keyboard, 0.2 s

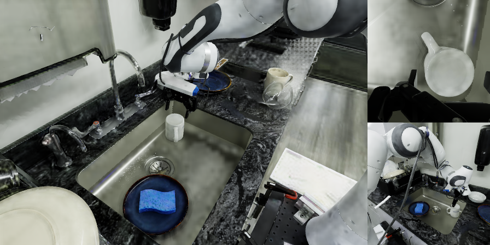R -2 557 703, -14 98 -12, -89 -7 44, 87. Camera 693, 3 65 76, 100 -5 0

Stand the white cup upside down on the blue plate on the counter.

> s2 i4 q7 l1
